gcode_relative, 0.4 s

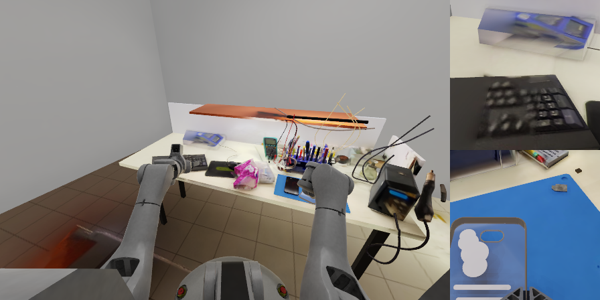R 335 -408 45, 51 -49 -71, -69 -73 0, 1. L 508 233 129, 89 2 -45, 1 -100 -1, 119. Base. Camera -243 26 587, 89 0 -46, -1 -100 -1

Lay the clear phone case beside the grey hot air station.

T1 G91 G1 X-7.0 Y-32.6 Z2.9 A1.3 B-0.8 C4.5 S0.0
